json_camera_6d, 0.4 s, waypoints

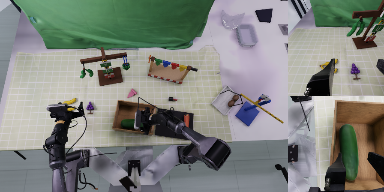R -25 146 957, -55 22 81, 6 -95 30, 63. L -367 44 861, -7 -61 79, 100 -2 7, 97. Camera 1045, 6 -30 -95
{"right": {"position": [-0.025, 0.146, 0.957], "rotation": [-0.835, -0.211, -0.509, 0.060, -0.953, 0.296], "gripper": 0.063}, "left": {"position": [-0.367, 0.044, 0.861], "rotation": [0.025, -0.790, -0.613, 0.997, -0.021, 0.068], "gripper": 0.097}}

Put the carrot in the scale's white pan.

{"right": {"position": [0.003, 0.124, 0.925], "rotation": [-0.823, -0.293, -0.487, 0.163, -0.942, 0.293], "gripper": 0.064}, "left": {"position": [-0.367, 0.044, 0.861], "rotation": [0.025, -0.790, -0.613, 0.998, -0.021, 0.067], "gripper": 0.099}}
